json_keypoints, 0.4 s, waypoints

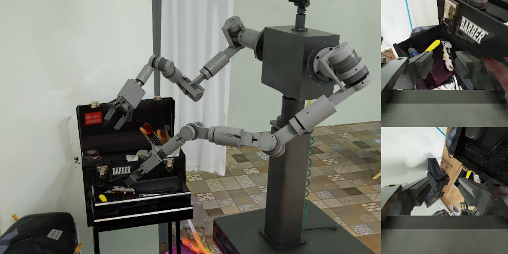R 737 -138 231, 65 42 -63, -63 -16 -76, 53. L 697 6 30, 54 -49 -69, -67 -74 0, 44. Camera 1023 1616 850, -32 -88 -34, -94 34 0
{"right": {"points": [658.3, -188.5, 307.0, 759.7, -132.1, 259.2, 713.9, -144.2, 203.7]}, "left": {"points": [632.1, 64.5, 112.5, 675.3, -17.5, 29.9, 717.9, 29.6, 29.8]}}

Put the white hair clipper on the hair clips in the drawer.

{"right": {"points": [658.3, -188.4, 307.0, 759.9, -131.9, 259.5, 713.7, -144.1, 203.4]}, "left": {"points": [542.4, 173.8, 175.8, 590.4, 98.0, 89.8, 627.8, 150.5, 88.5]}}
